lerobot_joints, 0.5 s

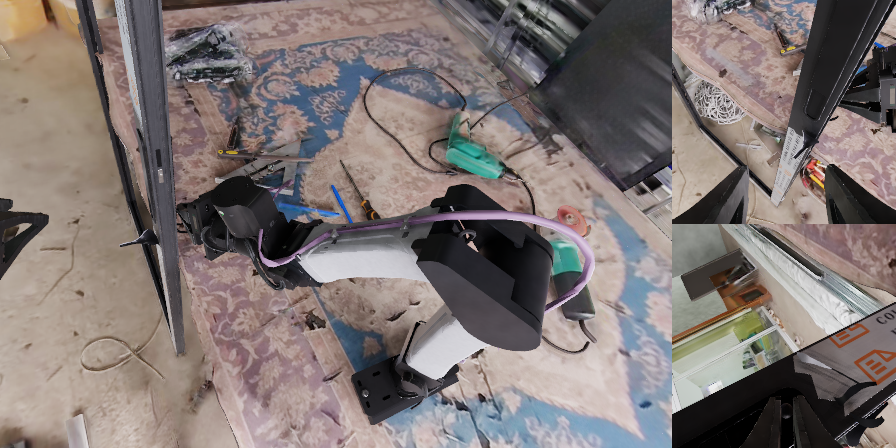R joints 39 97 44 28 3 111, 368 39 151, 74 53 -42, -52 5 -85, 6. L joints 12 68 67 -49 42 38, 310 198 297, 60 -56 -57, -68 -74 2, 38. Camera 22 23 675, 40 -36 -84, -38 -90 20
{"right_j1.pos": 39.4, "right_j2.pos": 97.3, "right_j3.pos": 44.0, "right_j4.pos": 28.3, "right_j5.pos": 3.2, "right_j6.pos": 111.4, "right_grip.pos": 6, "left_j1.pos": 11.6, "left_j2.pos": 67.8, "left_j3.pos": 66.6, "left_j4.pos": -49.2, "left_j5.pos": 42.1, "left_j6.pos": 37.9, "left_grip.pos": 43}

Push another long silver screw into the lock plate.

{"right_j1.pos": 39.6, "right_j2.pos": 97.6, "right_j3.pos": 44.3, "right_j4.pos": 28.3, "right_j5.pos": 3.1, "right_j6.pos": 111.5, "right_grip.pos": 22, "left_j1.pos": 11.6, "left_j2.pos": 67.8, "left_j3.pos": 66.6, "left_j4.pos": -49.2, "left_j5.pos": 42.1, "left_j6.pos": 37.9, "left_grip.pos": 42}
